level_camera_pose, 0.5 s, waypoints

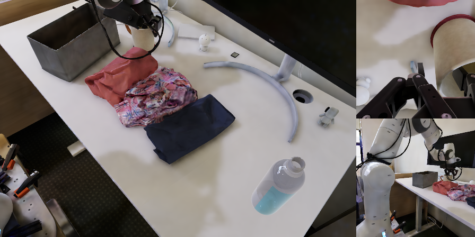R -89 495 820, 21 93 31, -83 0 56, 44. Camera 582, 2 78 63, 100 -3 0
R478624455521593531417500556044

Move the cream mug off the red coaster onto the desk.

R478624455521593531417500556004
